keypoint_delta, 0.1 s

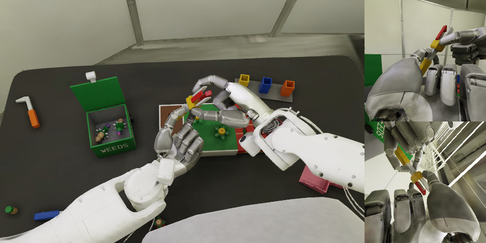R 34 539 323, -98 22 4, -4 -2 -100, 40, tips -52 -66 199, -49 -114 199, -28 -73 100, -8 -77 94, 10 -85 84. L 11 565 320, 26 -71 66, 78 55 28, 10, tips -44 84 190, -45 103 189, -28 77 99, -7 79 94, 11 86 83. Camera 766, 0 89 45, 100 0 0

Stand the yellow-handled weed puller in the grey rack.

R496501500500500497501500506t500500500i500500500 L500500500492494497508506503t500499500i500500500
